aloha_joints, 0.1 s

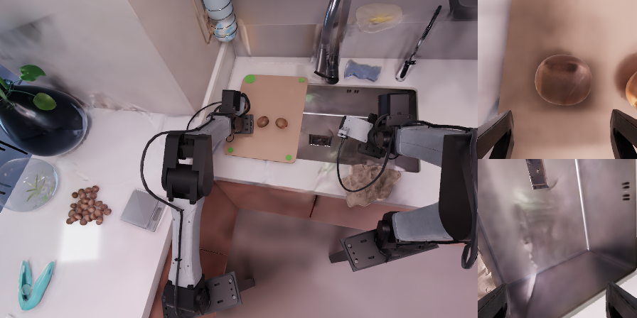R joints -18 85 30 -4 -1 -71, 293 -343 355, 48 -14 -87, 68 -56 47, 66. L joints -25 149 105 -16 -2 -3, 531 10 266, 46 -17 -87, -36 -93 -1, 68. Camera 3 -1 1080, 43 6 -90, -25 -95 -19
[-0.436, 2.605, 1.832, -0.281, -0.037, -0.052, 0.69, -0.309, 1.491, 0.517, -0.075, -0.010, -1.236, 0.67]

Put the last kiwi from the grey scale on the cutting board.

[-0.428, 2.417, 1.753, -0.343, -0.031, -0.047, 0.69, -0.309, 1.491, 0.517, -0.075, -0.010, -1.236, 0.67]
